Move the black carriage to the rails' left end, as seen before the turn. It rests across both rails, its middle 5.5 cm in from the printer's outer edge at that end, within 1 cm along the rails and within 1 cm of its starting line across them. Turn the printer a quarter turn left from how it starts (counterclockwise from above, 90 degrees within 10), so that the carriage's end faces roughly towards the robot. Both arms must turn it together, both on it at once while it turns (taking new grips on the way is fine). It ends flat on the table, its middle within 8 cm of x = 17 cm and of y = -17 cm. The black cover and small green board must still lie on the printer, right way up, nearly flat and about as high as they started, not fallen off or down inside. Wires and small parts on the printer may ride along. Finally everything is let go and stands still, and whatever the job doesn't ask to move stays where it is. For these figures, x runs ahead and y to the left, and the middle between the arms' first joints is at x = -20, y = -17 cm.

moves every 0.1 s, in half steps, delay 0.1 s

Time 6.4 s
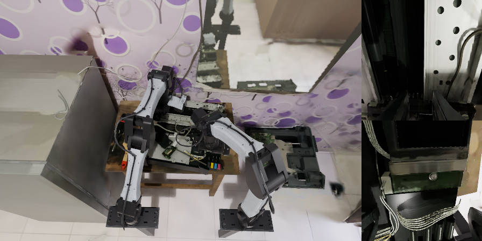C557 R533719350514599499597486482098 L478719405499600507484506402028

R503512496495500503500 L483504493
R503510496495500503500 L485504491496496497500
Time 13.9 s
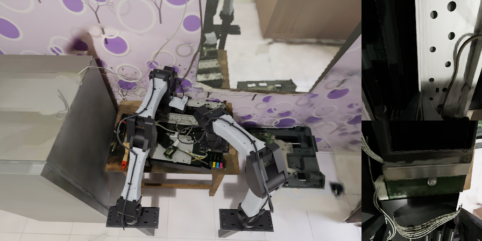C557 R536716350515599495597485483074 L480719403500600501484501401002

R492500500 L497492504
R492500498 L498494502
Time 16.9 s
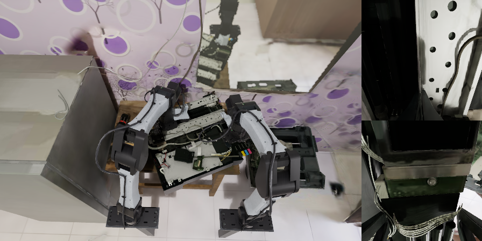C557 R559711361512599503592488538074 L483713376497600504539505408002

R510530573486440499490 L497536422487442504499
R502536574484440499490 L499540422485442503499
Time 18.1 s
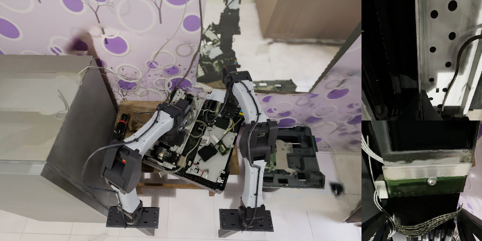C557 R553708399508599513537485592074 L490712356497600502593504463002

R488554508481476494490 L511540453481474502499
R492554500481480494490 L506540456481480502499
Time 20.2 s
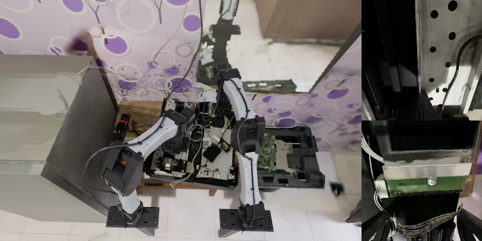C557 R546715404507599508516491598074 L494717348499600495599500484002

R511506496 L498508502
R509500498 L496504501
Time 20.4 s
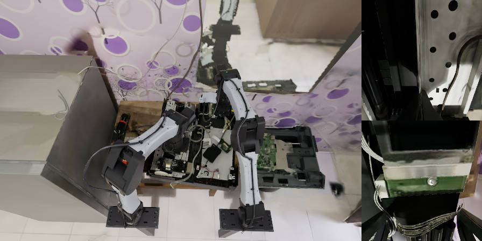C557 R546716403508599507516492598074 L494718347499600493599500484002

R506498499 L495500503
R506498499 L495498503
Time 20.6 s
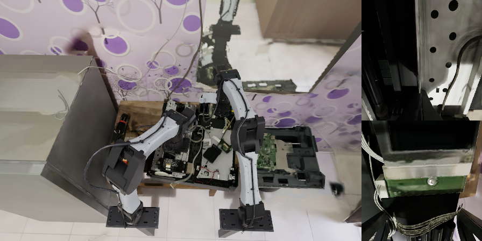C557 R547716403508599506516493598074 L494718347498600493599500484002

R504498499 L495498503
R504496499 L495498503
R504494501 L495496503
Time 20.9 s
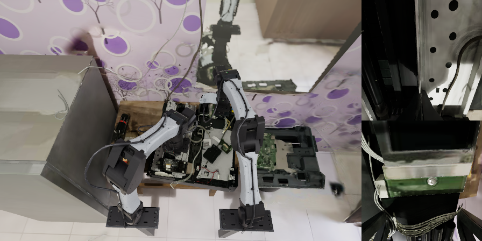C557 R547717403508599506517493598074 L494719347498600492599501484002

R502494500 L495496503
R502494500 L495496503
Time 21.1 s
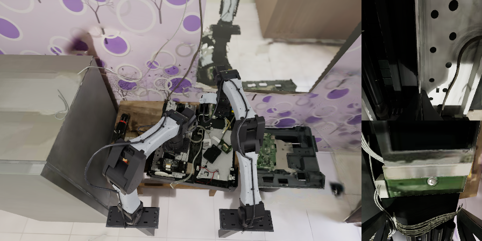C557 R547717403508600506517493598074 L494719347498600493599501484002

R502494500 L495496503
R502494500 L497496504
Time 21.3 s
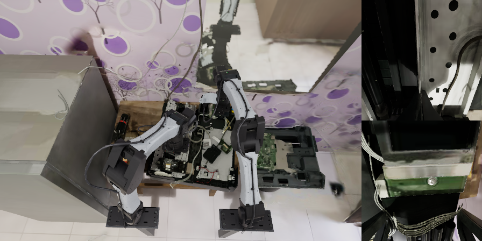C557 R547717403508600506517493598074 L494719348497600493599501483002

R502494500 L498496502
R502500500 L498502502
R502508500 L498508502
R502512500 L498514502
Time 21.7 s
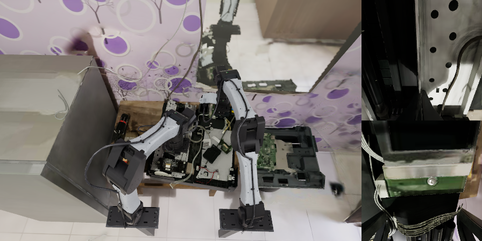C557 R546717403507600506517493598074 L494719348497600493599502483002

R504514499 L500520502
R506508499 L502520500
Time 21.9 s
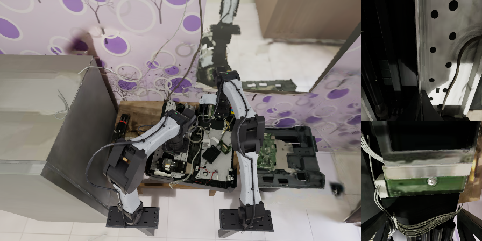C557 R546719403506600505517494598074 L493720348495600493598503483002

R506508499 L502522498
R506512499 L503524496
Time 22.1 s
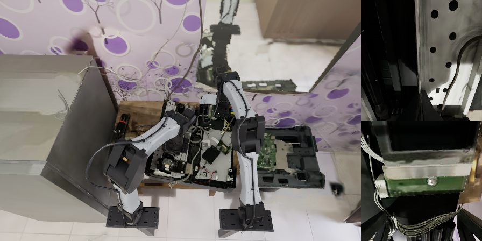C557 R546719403506600506518493598074 L493720348495600493598504483002

R506514499 L503524496
R507514497499498496507 L503520496
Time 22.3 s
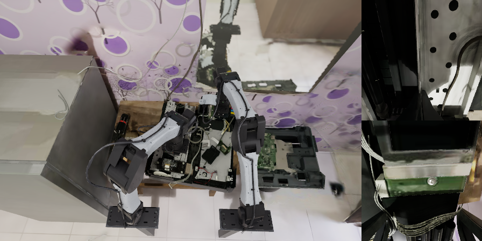C557 R546719403506600506518493598074 L493721348495600494598504483002

R507514497 L505518495
R505514497 L505516495497498495499
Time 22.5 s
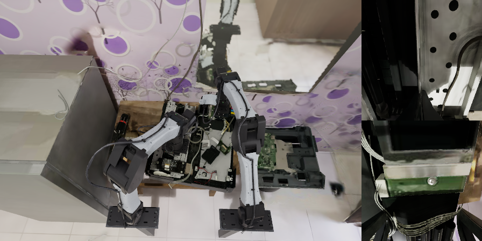C557 R546720403506600506518493598074 L493721348495600494598504482002

R505512497499498496500 L505516495497498495499
R505512497499498494500 L505516495497498493499
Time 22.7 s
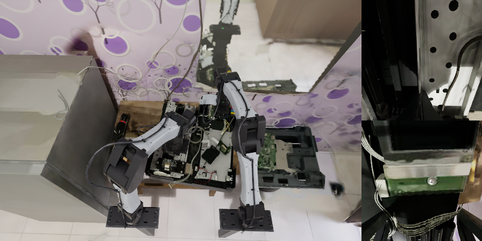C557 R546720403505600506518493598074 L493721348495600494598504482002

R505510497497498493514 L505512493497498495517
R505506497497498493511 L504508491497498495517
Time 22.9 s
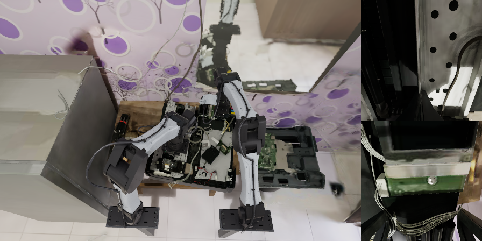C557 R547719403506600507518492598077 L493722348495600495598504482004

R500506498496500497505 L504500491495498495511
R488516500491500502500 L504498489493498496500
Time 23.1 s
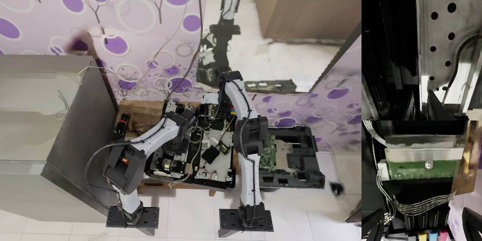C557 R549715403509599510517489598085 L493720349495600496598504482017

R483502503499500504500 L506480491501498496500
R480486510509500506500 L507462495509498496500
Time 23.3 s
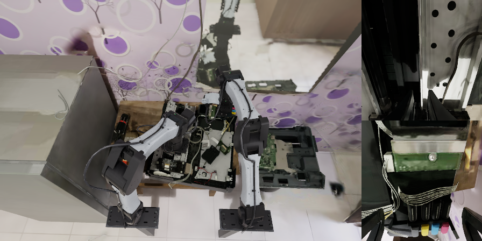C557 R550713402510599509516490598085 L492719348495600496598504482017

R482466497515500505513 L509440498517498495540
R483450484522500504513 L510428500524496494540
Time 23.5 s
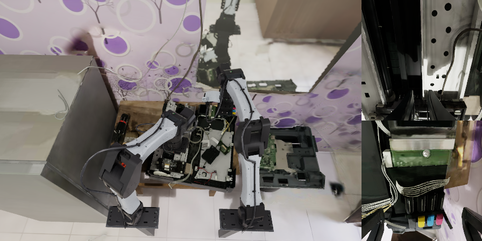C557 R550709402510598514516485597088 L492714348495600501598505481028

R485444464522500504506 L510424500525496495540
R487446453520500504500 L508422502527494497540
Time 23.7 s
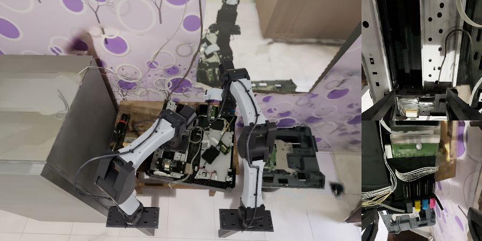C557 R551700401510597524517475595097 L492706348497600509598505481062

R488464447514500503500 L508432502523494498530
R485476450511500504500 L507444504521494498511
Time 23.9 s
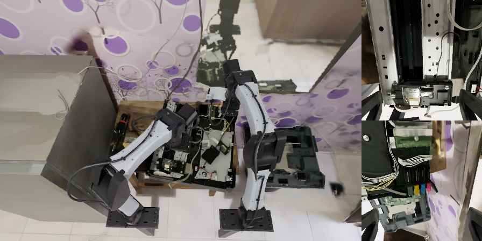C557 R552691396511594533517465592097 L492698348497598518598506481092

R479510471 L507476504511494498500
R471536492493498505500 L508500502
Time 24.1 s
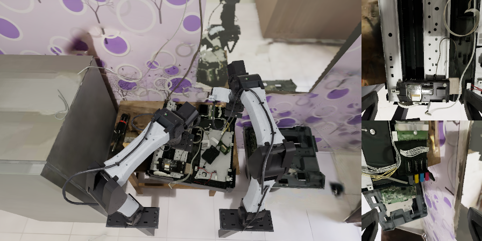C557 R554684391511591540517459589097 L492692349498597525598507482097

R468556508487498504500 L508516500494496499500
R465562512485498505500 L511520498492496498500
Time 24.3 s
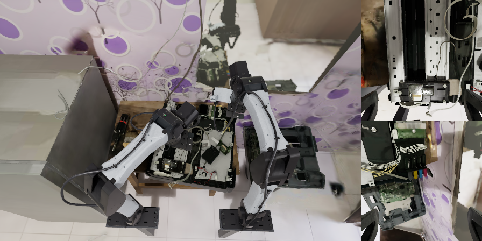C557 R554682390511590542517457588097 L492690349497596527598508483097

R465558513485498505500 L513520498492498498500
R465558513485496505500 L513520498492498498500
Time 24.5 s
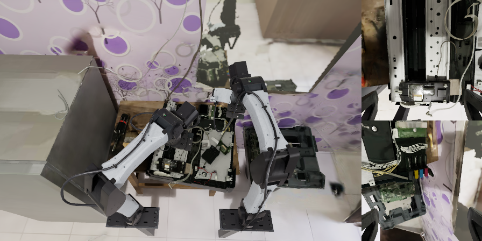C557 R554682389512590542517457589097 L492690349497596527598508483097

R471556513485498505500 L513520498492498498500
R481550513487500504500 L513520498492498498500
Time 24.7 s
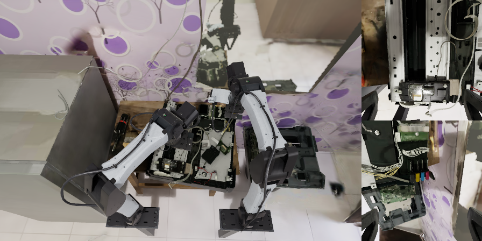C557 R552684390511591540516458590097 L492690349497596527598508484097

R487534506491500504500 L511518498494500499500
R491516502 L509512498
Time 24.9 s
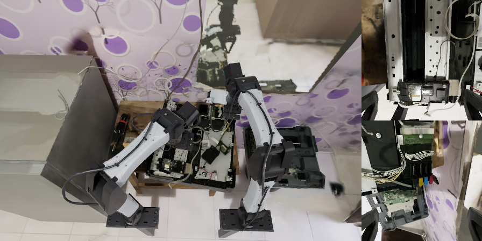C557 R551688391511592537516461591097 L492692349497597526598508484097

R494506501 L502508498
R496504501 L500508498
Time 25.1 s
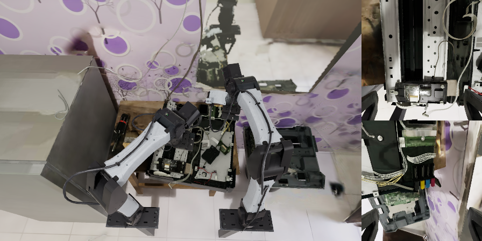C557 R551689391510593536517462591097 L493692349498597525598507484097

L498506498
L498506498
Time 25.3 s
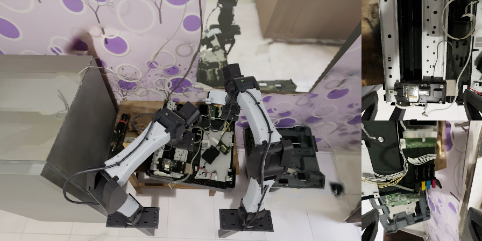C557 R550689391509593536517463591097 L493692349498597525598506484097

L496506497
L496504499
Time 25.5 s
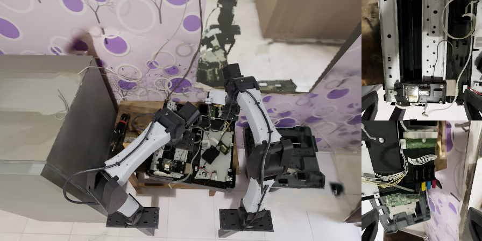C557 R550690391509593536517463591097 L493692349498597525598506484097

L498502500
hold
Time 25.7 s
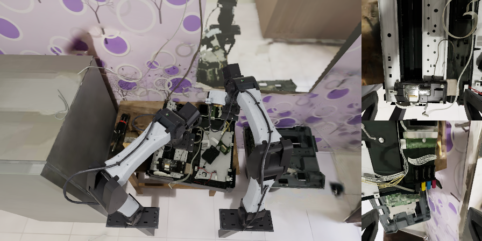C557 R550690391509593536517463591097 L493693349497597524598507484097

hold
hold
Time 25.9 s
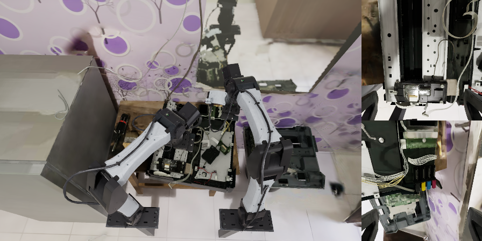C557 R550690391509593536517463591097 L493693349497597524598507484097

hold
hold
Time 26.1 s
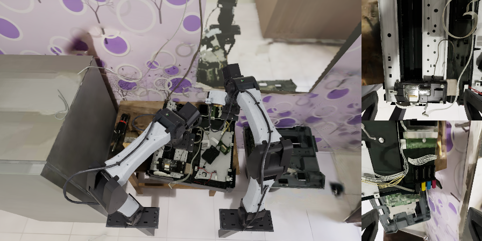C557 R550690391509593536517463591097 L493693349497597524598507484097

hold
hold
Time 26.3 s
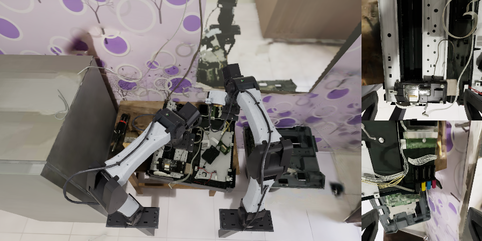C557 R550690391509593536517463591097 L493693349497597524598507484097

hold
hold
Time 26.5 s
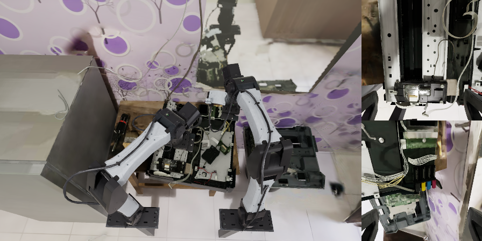C557 R550690391509593536517463591097 L493693349497597524598507484097

hold
hold
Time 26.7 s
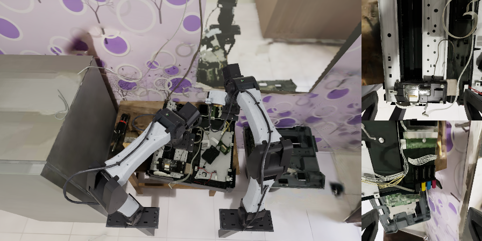C557 R550690391509593536517463591097 L493693349497597524598507484097

hold
hold
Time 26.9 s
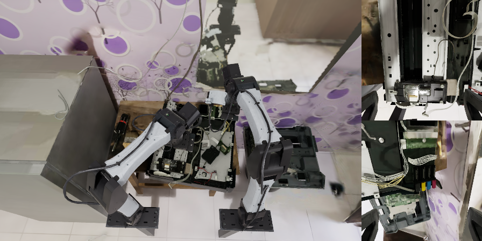C557 R550690391509593536517463591097 L493693349497597524598507484097

done
